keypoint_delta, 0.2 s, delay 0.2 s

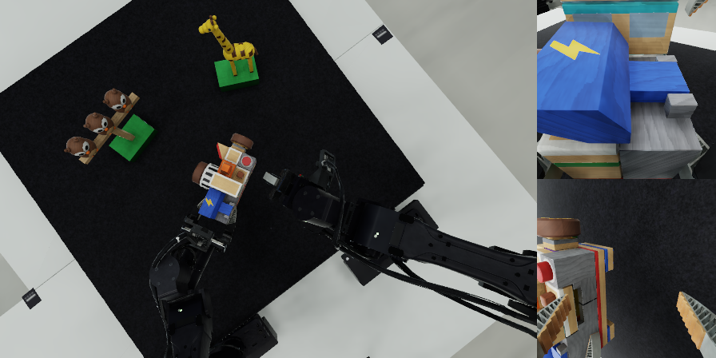R 32 635 23, -57 73 36, 69 67 -28, 90. L -111 658 -29, 38 31 87, 91 1 -41, 62. Camera 833, 0 100 6, 100 0 0

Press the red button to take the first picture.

R514518490486395513399440518 L501502500480500509519502492
